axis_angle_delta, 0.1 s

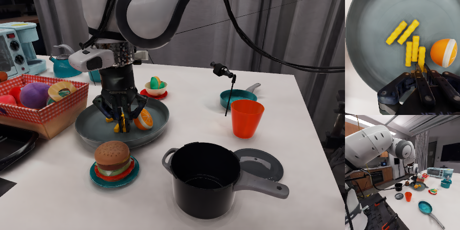R 704 111 29, 1 -1 -100, -93 -36 0, 12. Camera 387 499 339, 37 -78 -50, -91 -41 -2

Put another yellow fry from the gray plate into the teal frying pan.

position: -2.8 -2.4 6.6; rotation: -0.02 0.37 -0.93 1.6; gripper: 0.0
